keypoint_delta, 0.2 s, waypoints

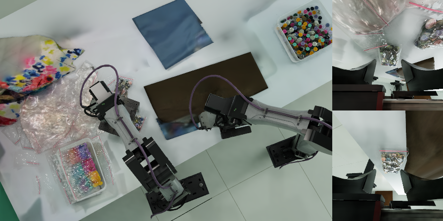R 252 1337 145, 3 100 -1, -22 2 97, 78. L -129 1347 129, 1 100 -2, 35 2 94, 79. Camera 1365, 0 99 12, 100 0 0

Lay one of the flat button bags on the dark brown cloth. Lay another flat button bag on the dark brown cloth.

R493514503492501506496499498 L501510500495499488503501517
